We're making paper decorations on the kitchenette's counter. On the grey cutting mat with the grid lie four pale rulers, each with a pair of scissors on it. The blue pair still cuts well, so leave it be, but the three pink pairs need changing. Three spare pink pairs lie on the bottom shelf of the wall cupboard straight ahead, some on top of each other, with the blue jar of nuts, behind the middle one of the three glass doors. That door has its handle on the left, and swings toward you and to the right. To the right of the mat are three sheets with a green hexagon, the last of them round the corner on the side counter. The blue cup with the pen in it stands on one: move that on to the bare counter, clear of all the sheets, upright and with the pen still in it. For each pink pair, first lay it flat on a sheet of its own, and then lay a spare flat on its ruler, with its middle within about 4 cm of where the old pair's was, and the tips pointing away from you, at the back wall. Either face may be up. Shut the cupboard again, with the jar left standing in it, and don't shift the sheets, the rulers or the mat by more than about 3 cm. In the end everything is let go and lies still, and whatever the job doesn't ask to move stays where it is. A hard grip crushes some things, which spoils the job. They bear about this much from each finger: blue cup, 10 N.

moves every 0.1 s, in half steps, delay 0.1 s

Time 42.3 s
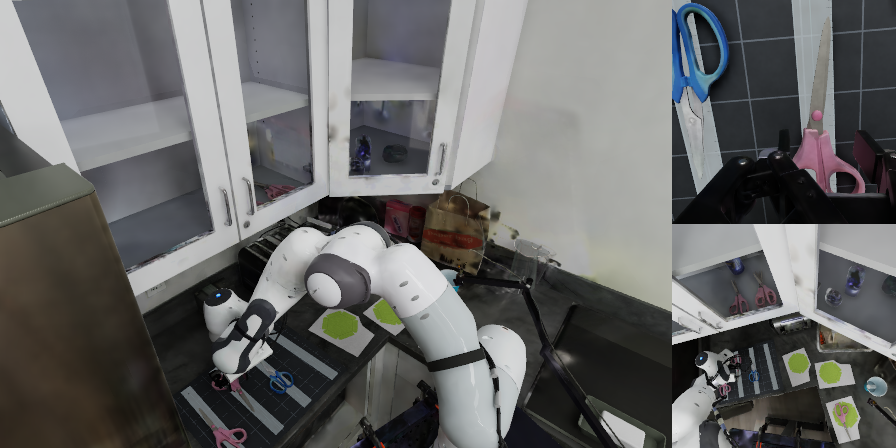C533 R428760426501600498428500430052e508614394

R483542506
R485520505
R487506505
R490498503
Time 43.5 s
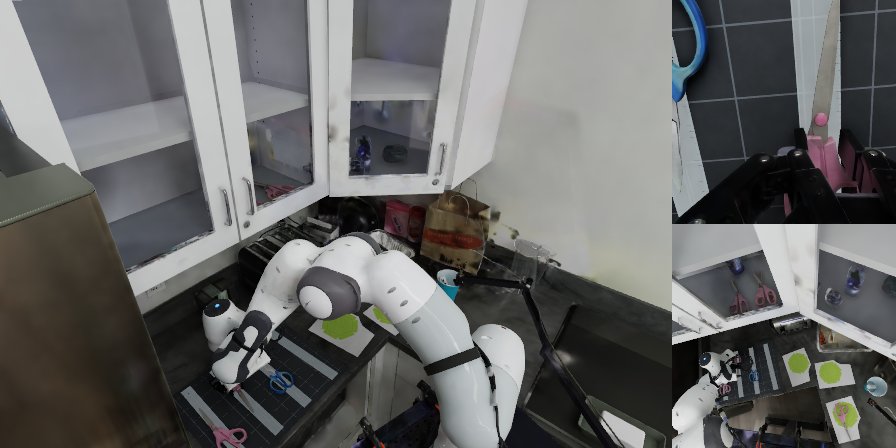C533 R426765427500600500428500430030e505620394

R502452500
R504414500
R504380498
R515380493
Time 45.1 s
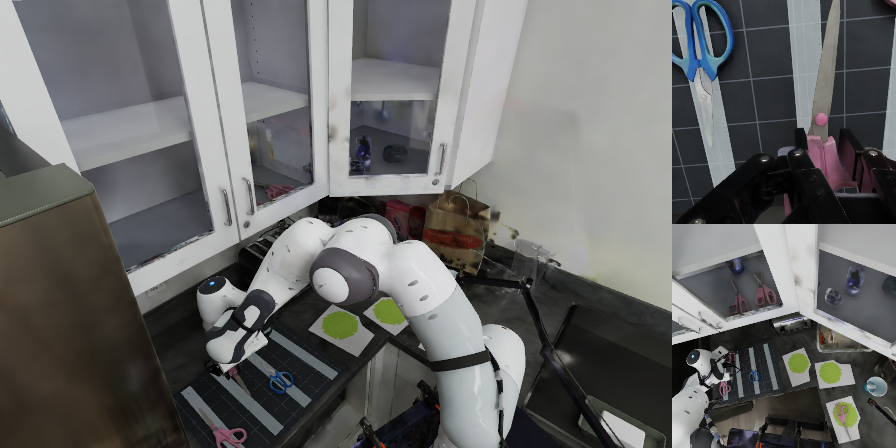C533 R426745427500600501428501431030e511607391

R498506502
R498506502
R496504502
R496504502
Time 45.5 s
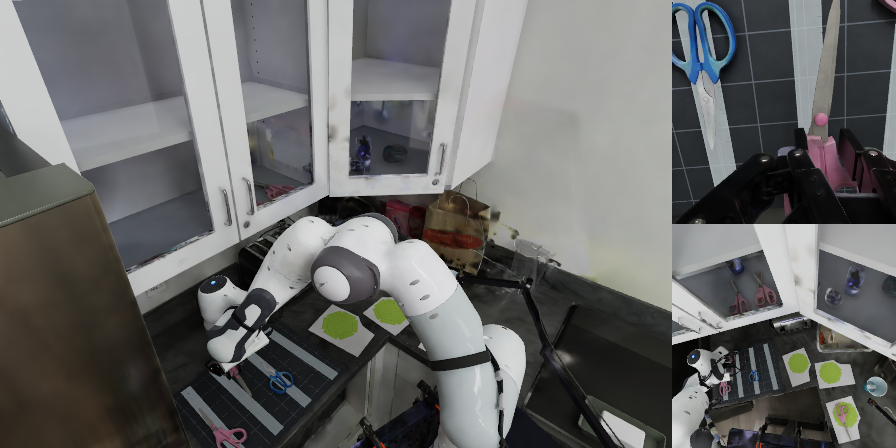C533 R427745427500600500428500430030e512606391

R494504501
R494504501
R494504501
R496504502
R518504518500508500490
R541504532500516500490
R585504558500530500490
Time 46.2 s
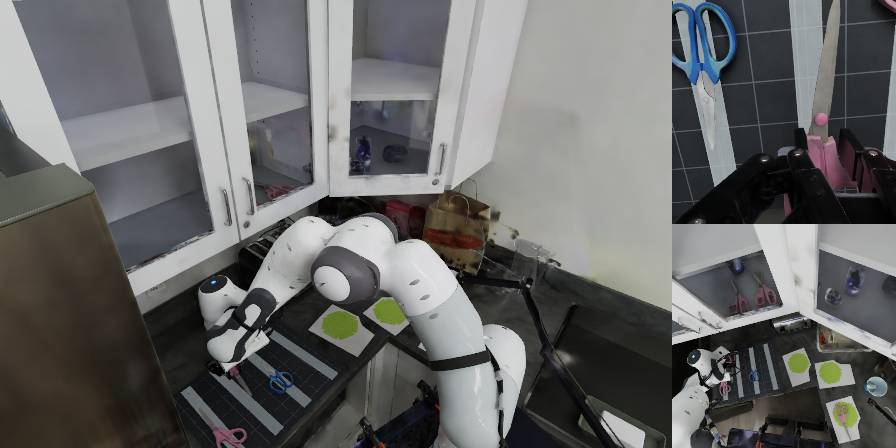C533 R428745428501600499427500432030e513606392

R621502578502542500490
R648494592504550500490
R662486594504554502490
R664480588504554502490
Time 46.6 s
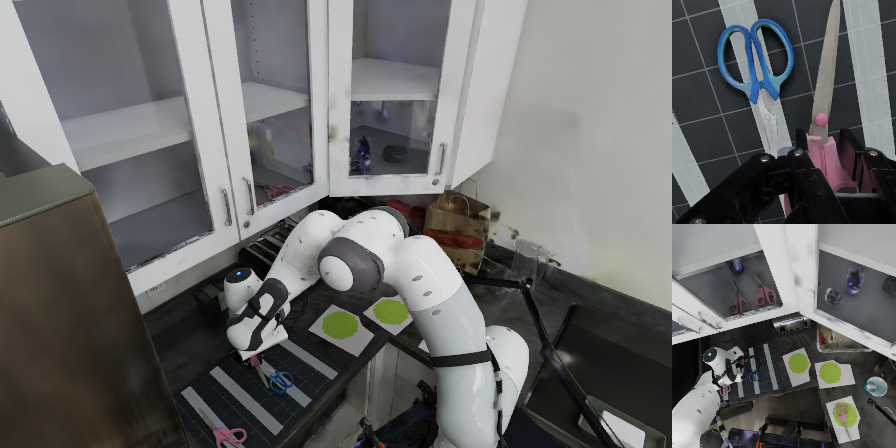C533 R446748441501600498414500448030e518603396

R663478584504556502490
R661480579504556500490
R657480579506556501490
R655482581506556501490
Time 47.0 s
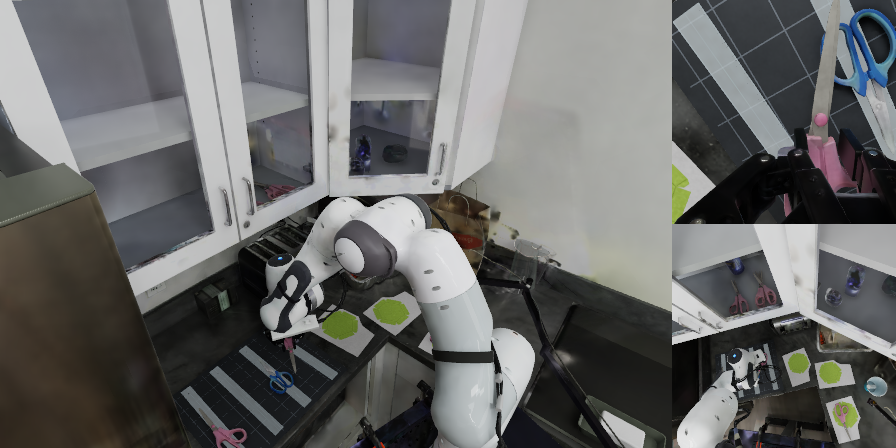C533 R470747456501600498404501473030e527599400

R653484581506554503490
R653486583504554502490
R653488585504556502490
R653490587506556501490
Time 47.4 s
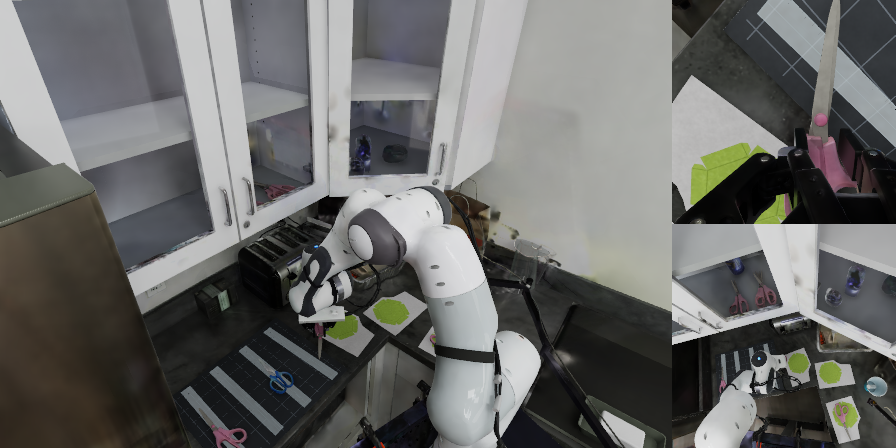C533 R494747469501600497400501499030e535597404

R650490588506556501490
R646492588506554501490
R644494588504554500490
R644496594504554500490
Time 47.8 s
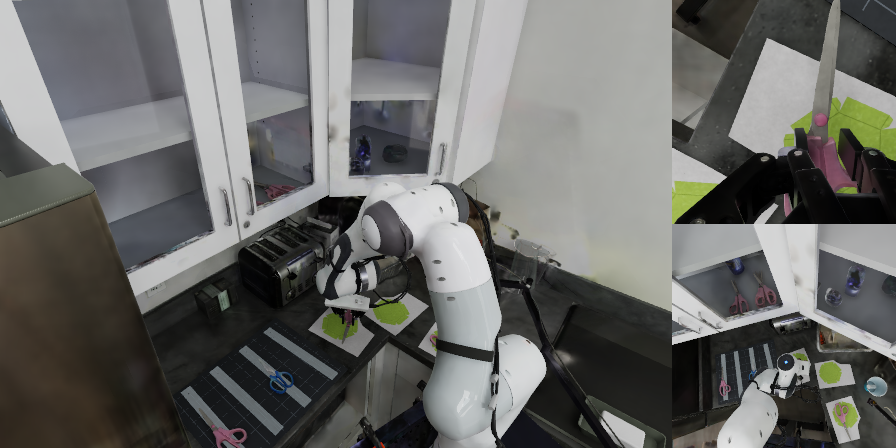C533 R518747482500600498403500526030e542597409

R643500600504556498490
R643506604502556498490
R643510604500556498490
R637520601500554498490
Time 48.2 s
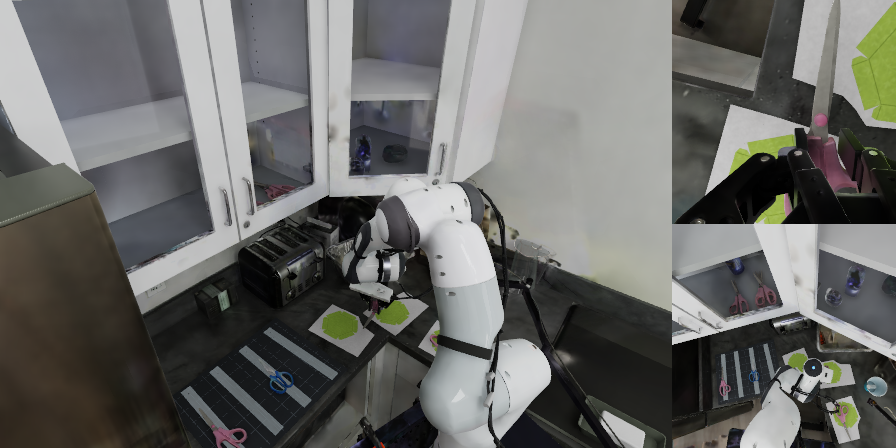C533 R541746496499600500414499551030e550599415

R631530601500550498490
R599556582498540498490
R568578563498530498490
R534590543498520496490
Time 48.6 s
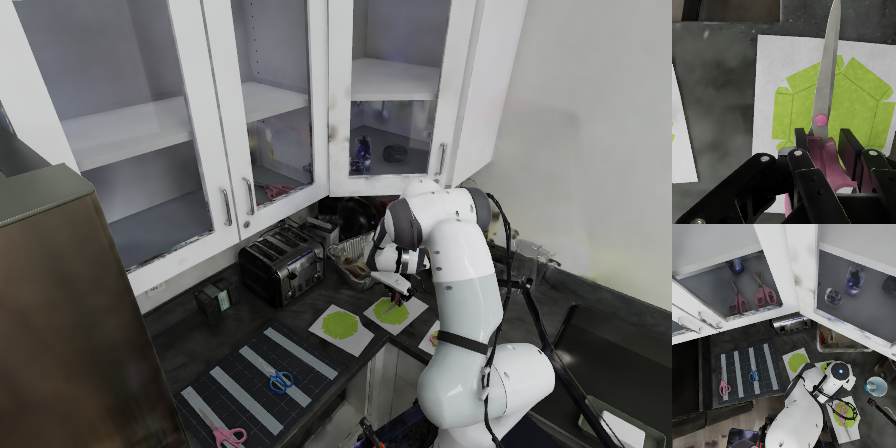C533 R560751507499600500426499568030e555606422

R511590529498512496490
R498572524500508498490
R496552526504506498490
R498528526506504499490
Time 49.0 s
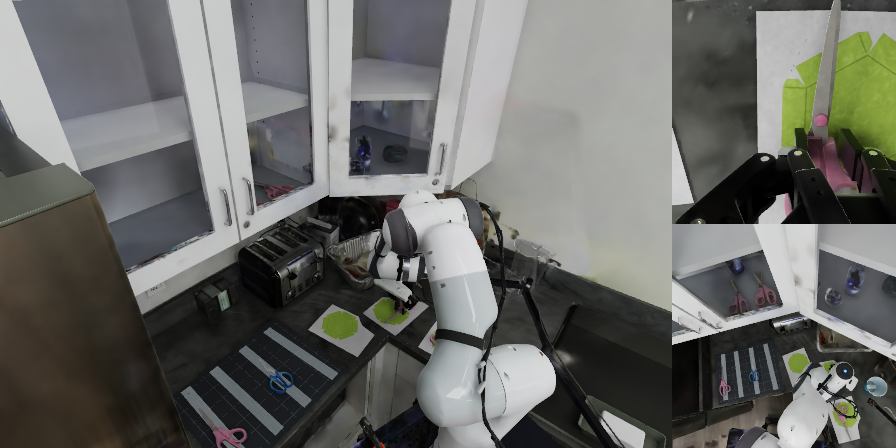C533 R561763507500600497429502570030e555614427

R500512526506504499490
R500504522504504498490
R500500522504504498490
R500502518504504498490
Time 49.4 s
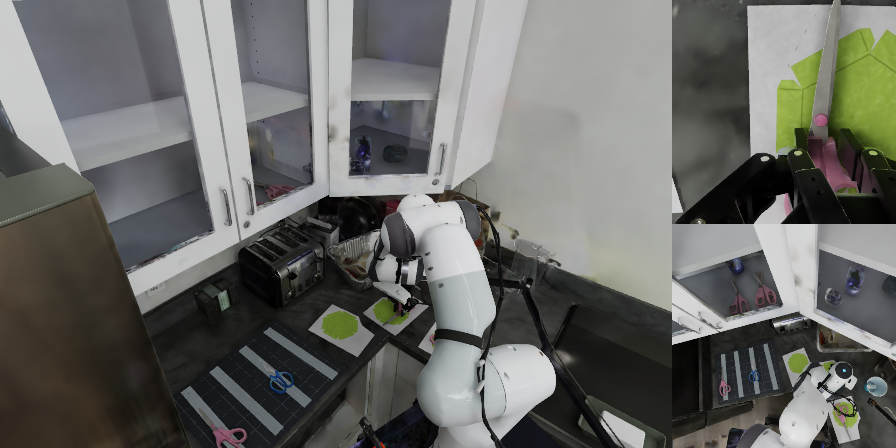C533 R561764508500600498428501570030e554616428

R500502516504504498490
R501504512
R503504510
R501504506502502500522
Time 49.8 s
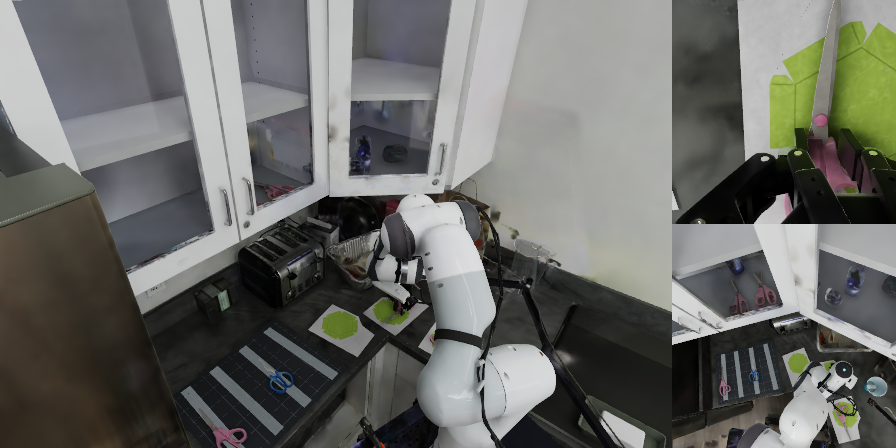C533 R561764510500600499430500571030e554617428

R502502504500500500522
R502500500500500500522
R500498500500500500515
R500498498500500500507
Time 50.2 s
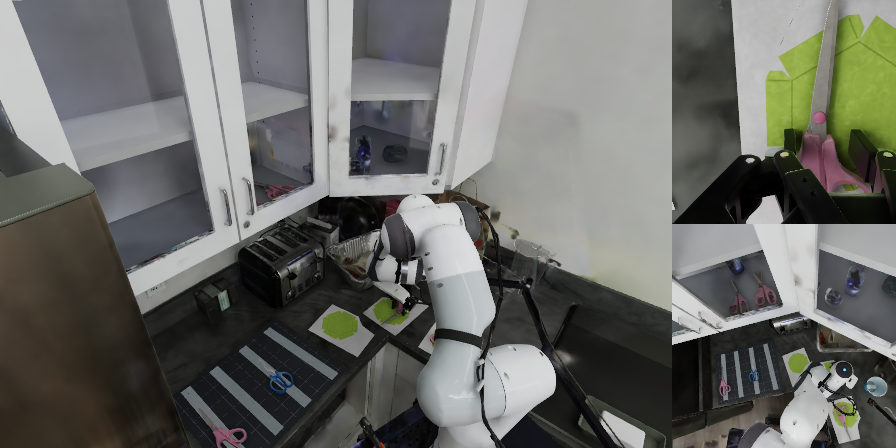C533 R561765511500600500430500572052e554617429

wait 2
R500472496
R498446496
R478406478500490500500
R456374456498484498500
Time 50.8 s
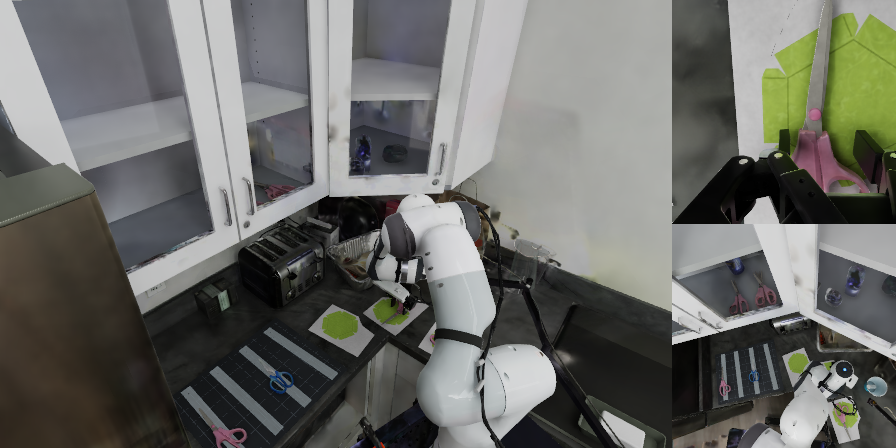C533 R561761512500600502430499571052e554614427

R420384412496472500500
R389408375494464499500
R374440349492456497500
R370464343494452497500
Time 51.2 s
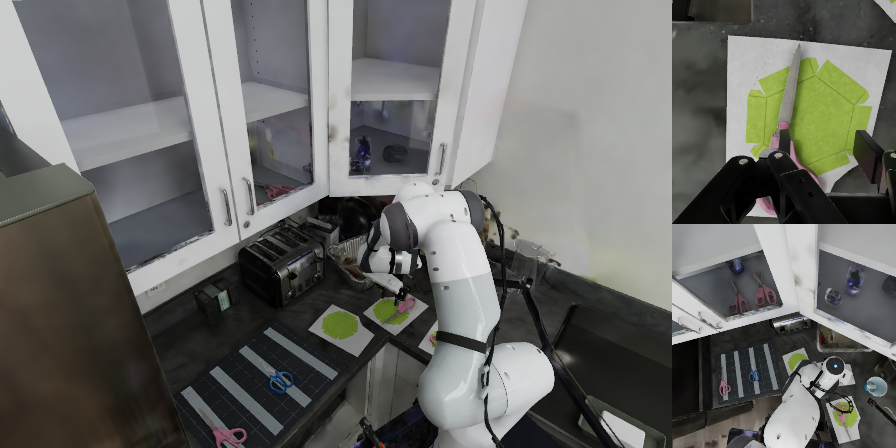C533 R546748504499600501420499560052e551604419

R374476347496450498500
R379480354498450498500
R385480361500450498500
R386476365500450498500
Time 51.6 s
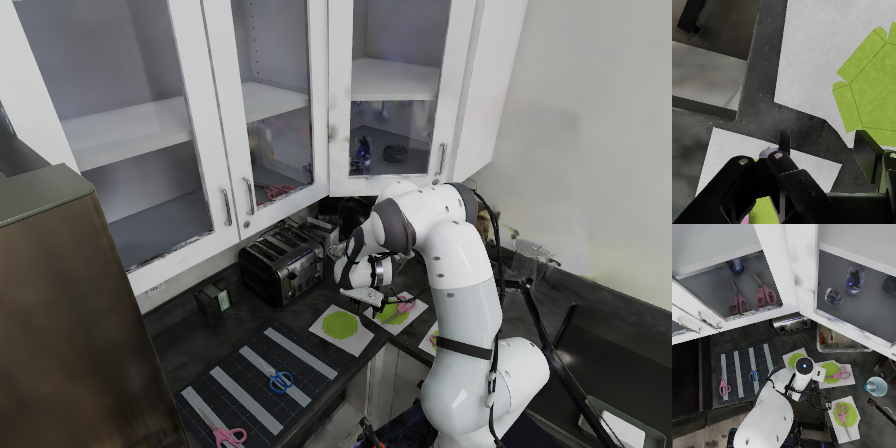C533 R523748485500600500408500539052e544597410

R386476367500450500500
R386476369500450500500
R388476371500450500500
R389478373500450498500
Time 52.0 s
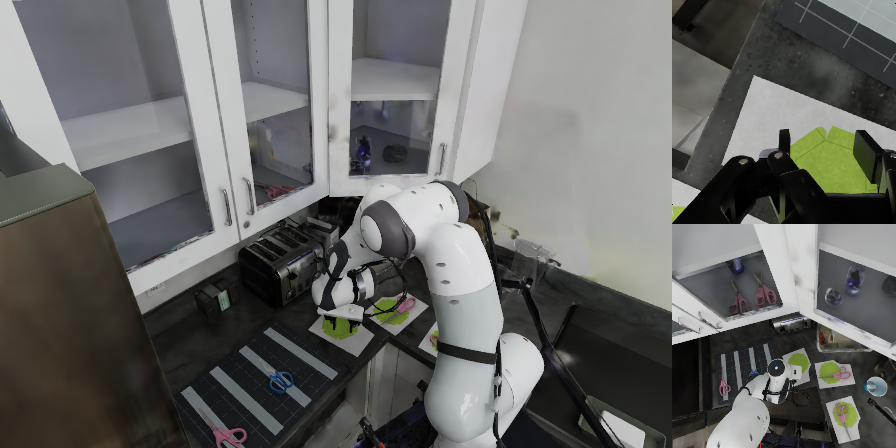C533 R502746467499600500401499516052e538593402

R389478375500450498500
R389480377500450498500
R389480379502452498500
R389482379502452498500
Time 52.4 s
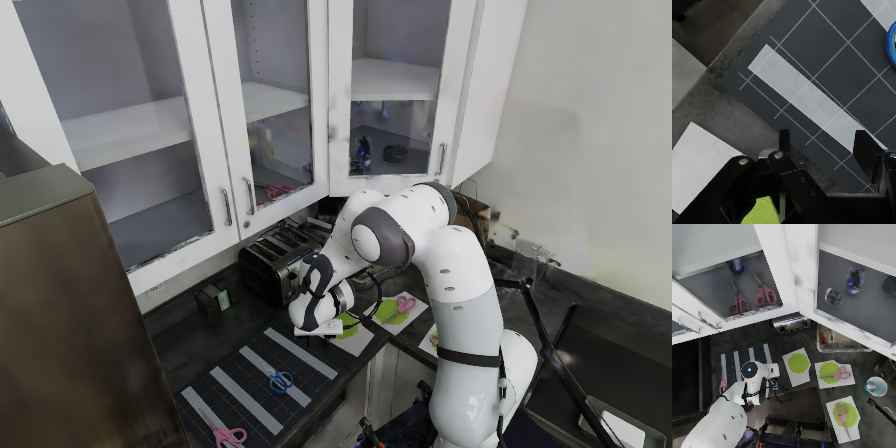C533 R482745449499600499401499490052e532591395

R389482381500454498500
R386484385500454498500
R384484391500456498500
R384486393500456496500
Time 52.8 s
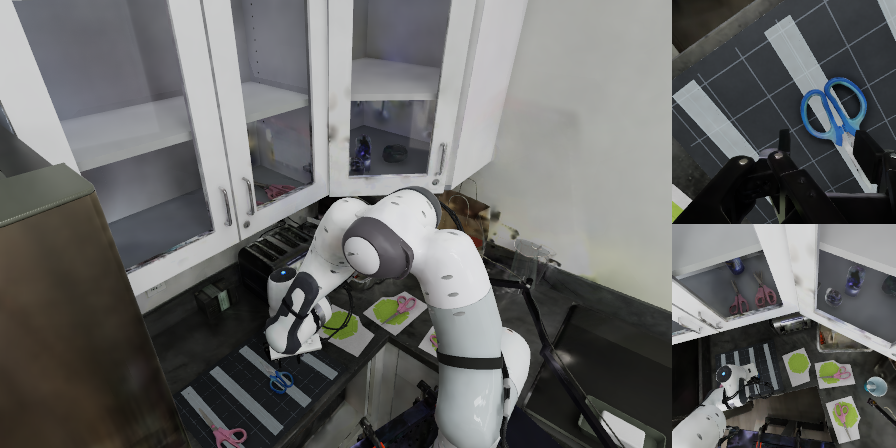C533 R462743431497600500406498466052e526591389

R382492392501456494500
R379496394501454492500
R377502396501454492500
R377506398501454492500
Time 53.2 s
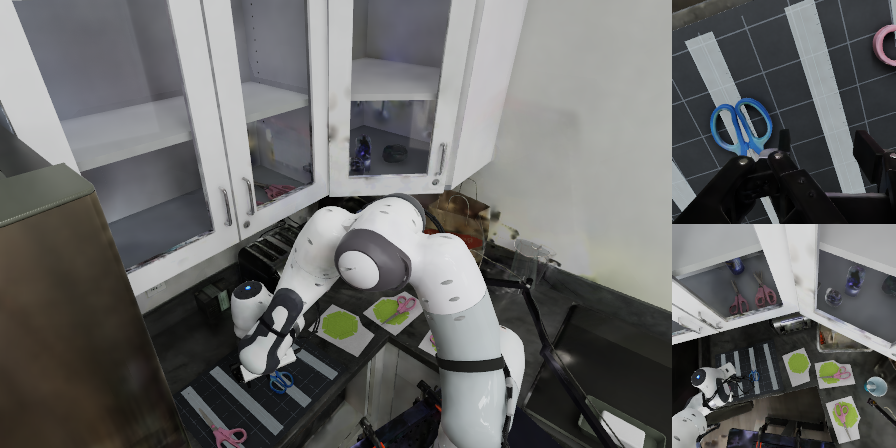C533 R442740413497600500417497445052e520593383

R384508407501456492500
R390508413501458492500
R417510438501466492500
R440510458501472492500
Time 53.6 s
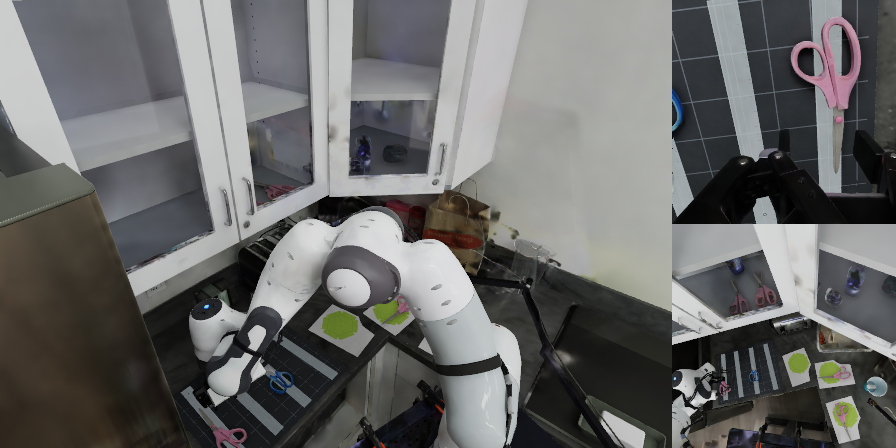C533 R424739398496600500429497430052e514598379

R469512483501482492500
R490512497501488492500
R504510504501492492500
R510508503501494490500
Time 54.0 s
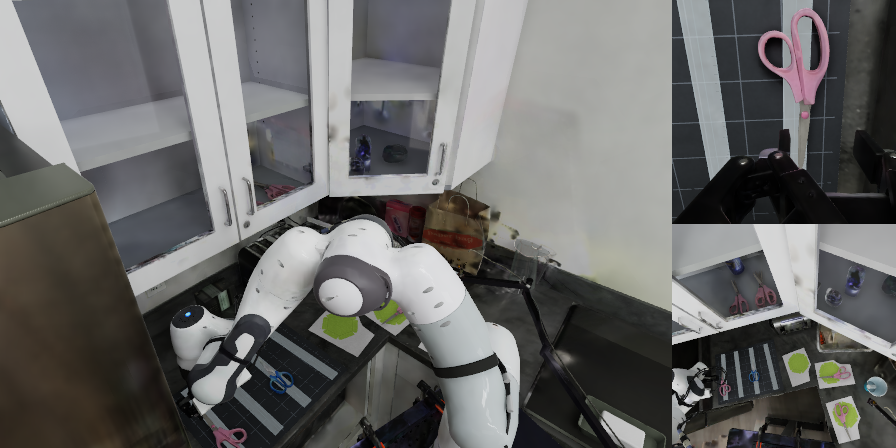C533 R419740395496600500433497426052e511601379

R512506503501494490500
R508504503501494494500
R504502502
hold
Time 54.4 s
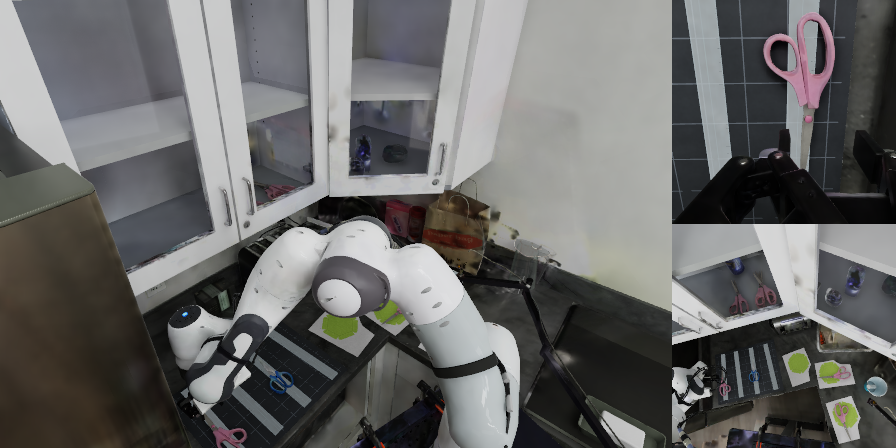C533 R420740396500600499435499424052e510601379

hold
hold
hold
hold
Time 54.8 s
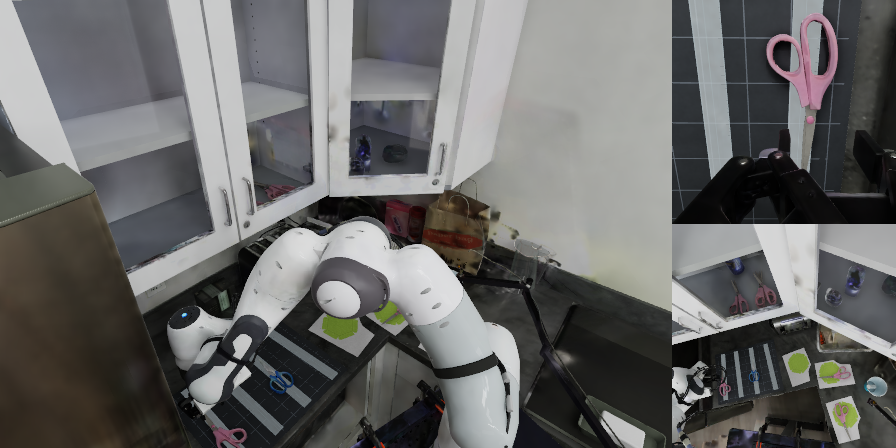C533 R420741396500600500435500424052e510601378

R500526498
R502552498
R500590498
R494620497
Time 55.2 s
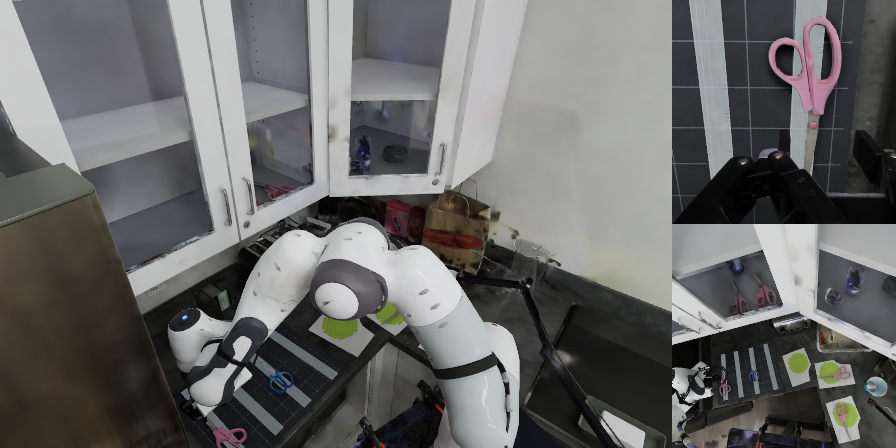C533 R422745395502600500435501424052e508604379

R490620499
R486608501
R484576502501502506500
R482548504501502506500
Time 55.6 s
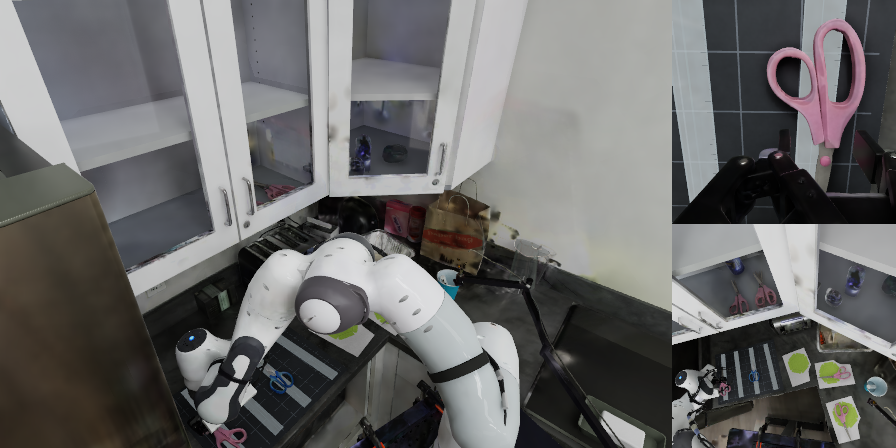C533 R423762395503600499435501424052e502613380

R482522504501502506500
R482506502501502506500
R486500501501502506500
R488500501501502506500
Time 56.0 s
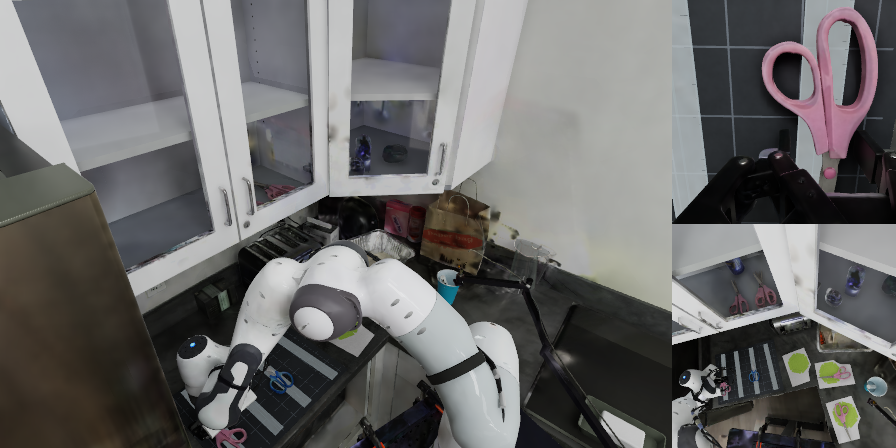C533 R422765395503600499435501424052e500616381

R492502499502502504460
R492502499502502504460
R494502499502504504460
R496502500502504504460
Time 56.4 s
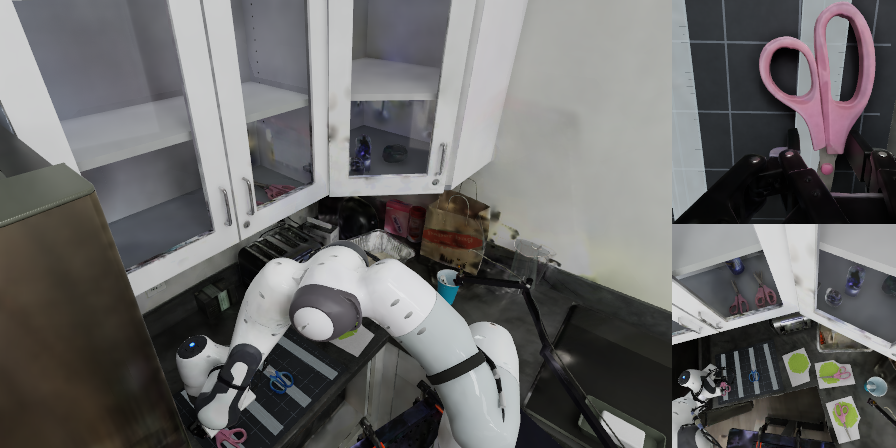C533 R421765395501600500435501424032e500617380

R498502500502502502468
R502502500500502500469
R504478498500502500469
R504452498
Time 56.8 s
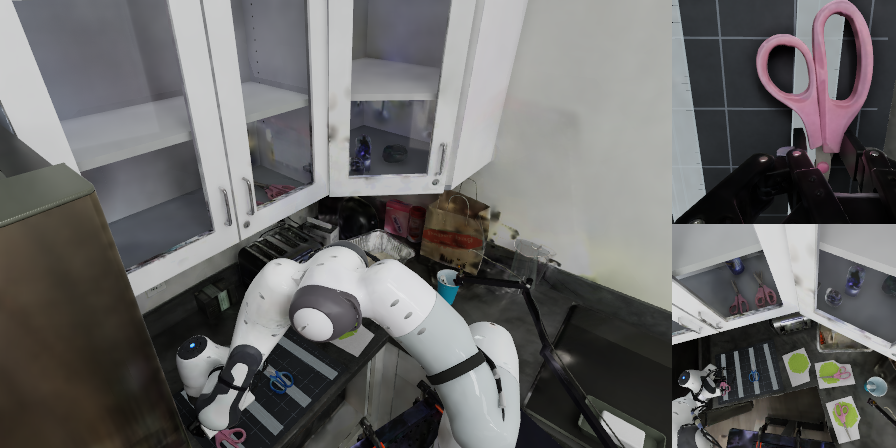C533 R420765396500600500435500424032e501616380

R504414498
R506378499
R515376495
R525388490497500494490
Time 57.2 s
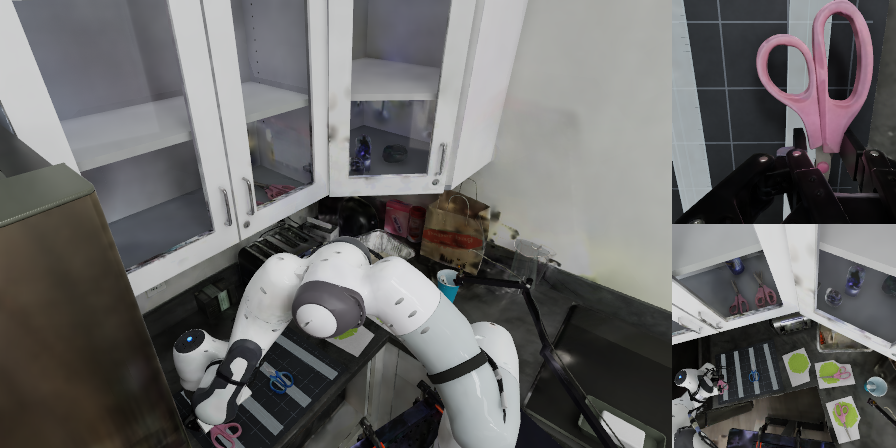C533 R417755397498600502434500425032e503612379

R532424485497500494490
R534454481495500493490
R532476481495500493490
R530484483493500493490
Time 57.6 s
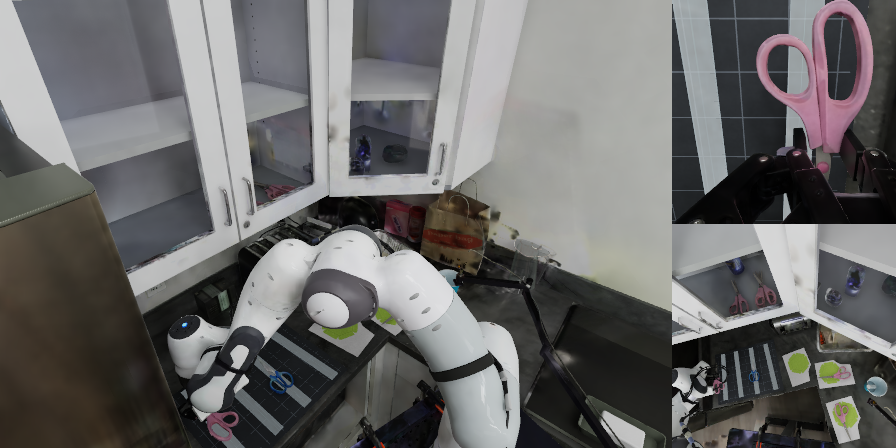C533 R418747397498600503435501424032e506606378

R524484484495500493490
R521482486494500495490
R517480488494500495490
R513482491
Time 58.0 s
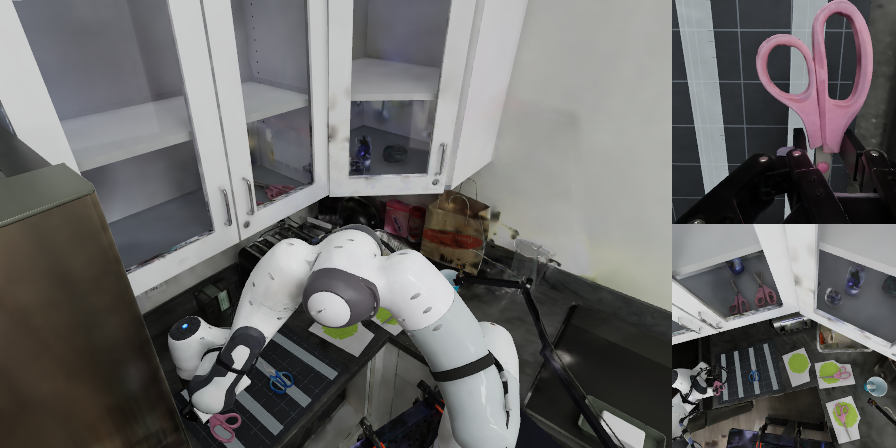C533 R419747396500600502435501424032e507605378

R508488497
R504494500
hold
R500506500
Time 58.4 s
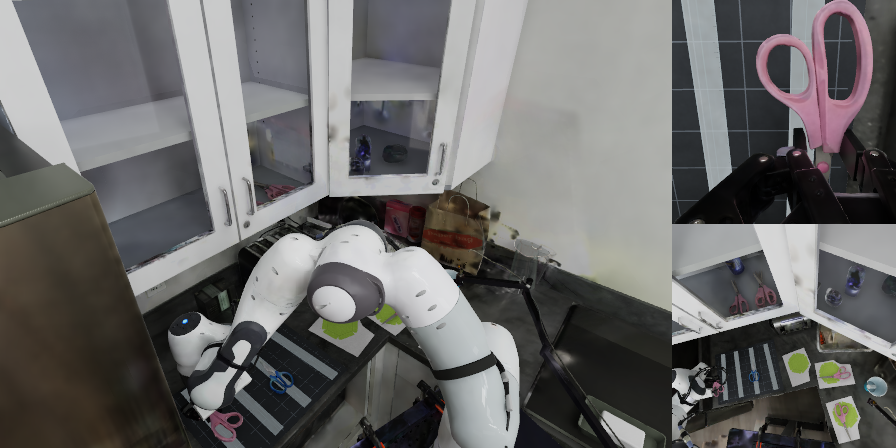C533 R421745395501600500434501425032e508603378

R498506500
R496504500
R494504501
R494504501
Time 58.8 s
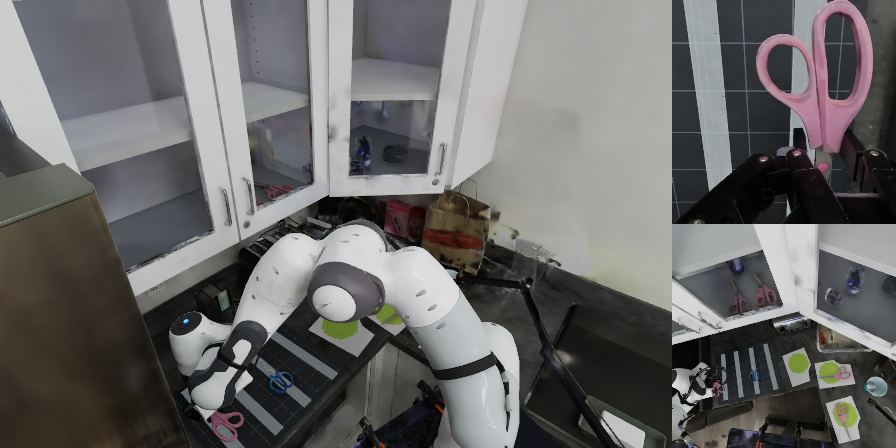C533 R421745395501600500435501424032e509603379

R494504501
R494504501
R494504501
R512504519
R528504539
R563504574500498502490
R593502601
R615496621502496504490
R627490626
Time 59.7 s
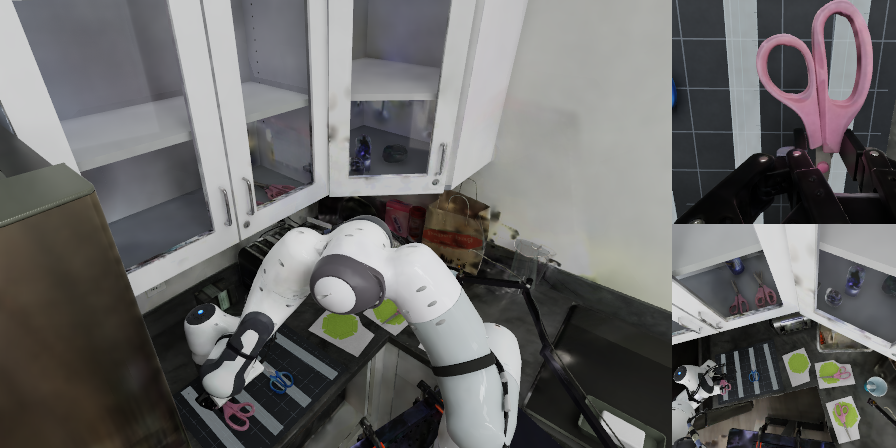C533 R431747408502600499436500424032e512602384

R631484623502494502490
R629482619502494502490
R628484614504494502490
R626486614504494504490
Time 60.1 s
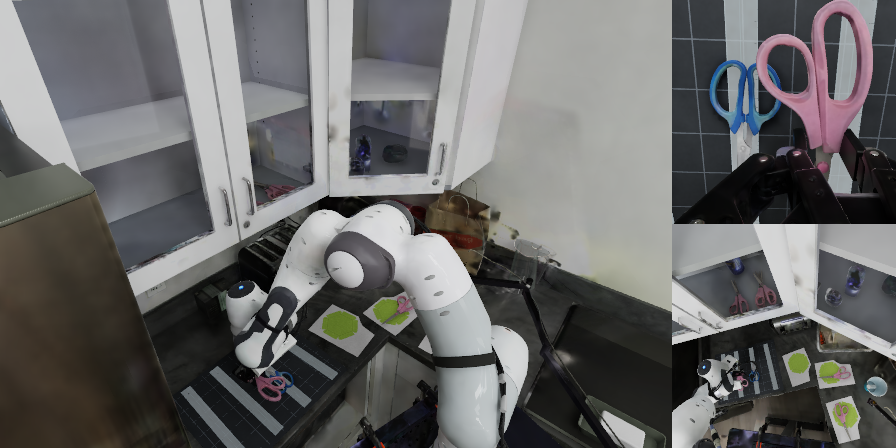C533 R450747429502600498437500422032e521599393

R624488614504494504490
R624490616504494504490
R621490618504494502490
R619492618504496502490
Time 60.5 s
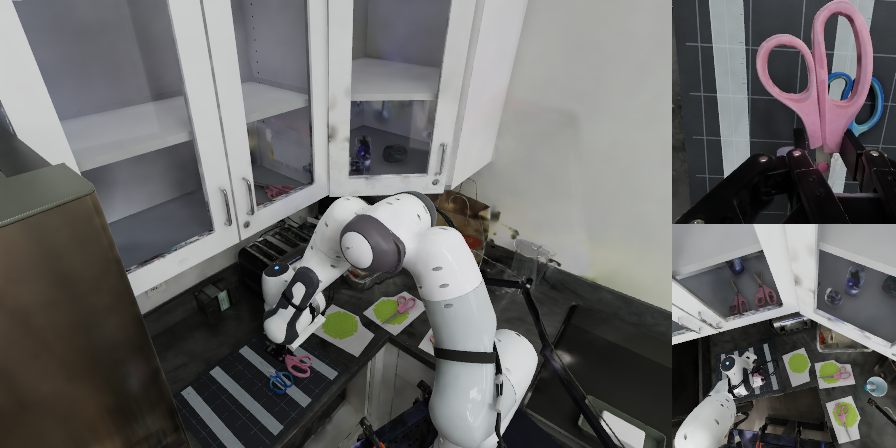C533 R468747448501600498439500420032e529597400

R617494618504496502490
R617496620504494502490
R615498621504494502490
R611500625504494502490
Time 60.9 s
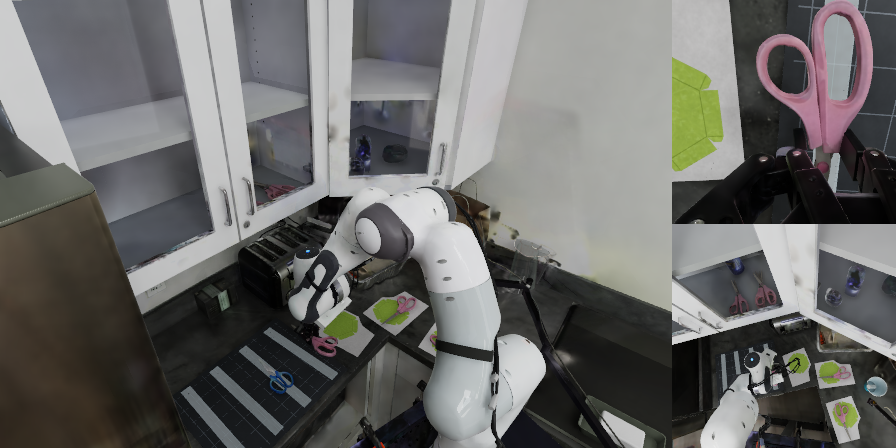C533 R488747466501600498441500419032e538597407

R603512622504494502490
R595528619
R568558591
R542582566
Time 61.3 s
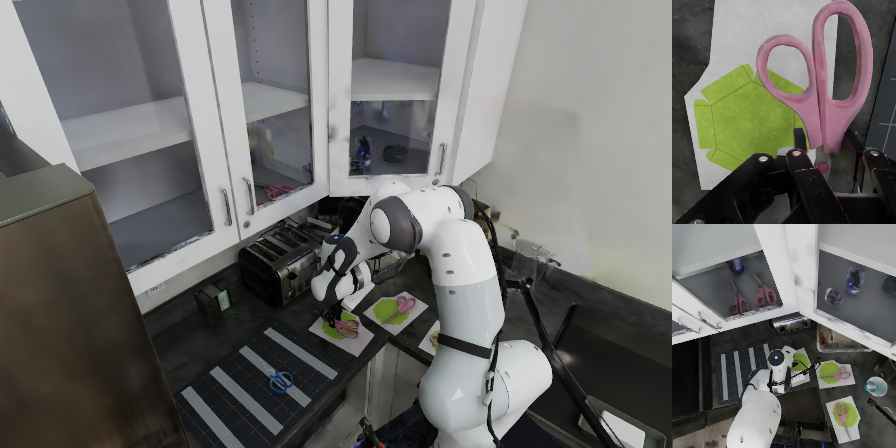C533 R505749482500600500443500418032e545600414

R514590540
R496590526
R490572521
R492554521
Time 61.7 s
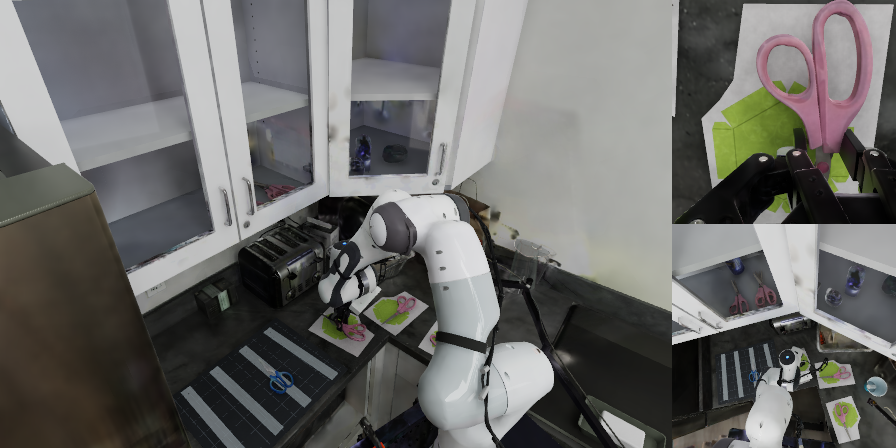C533 R507761484500600497443498418032e546607420

R494530524506498499490
R494514524506498499490
R496506522506498499490
R498502518506498499490
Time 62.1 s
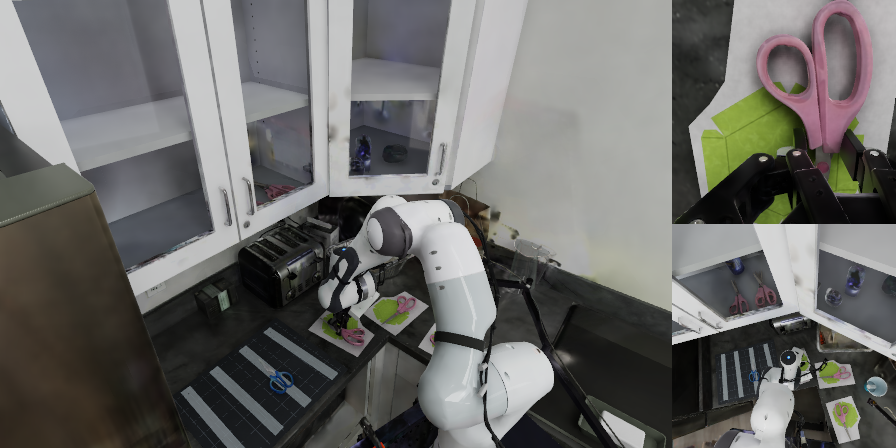C533 R507764485499600497443498418032e545611422

R498504516506498499490
R499504514506498499490
R499504512
R499506508
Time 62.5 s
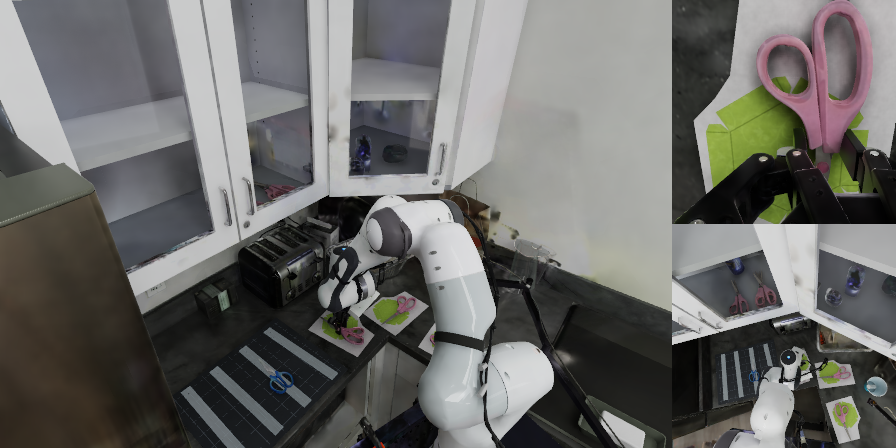C533 R506764487500600499443499418032e544611422

R499504506502498498521
R502504504500498498521
R502502502500500500521
R502500500500500500514
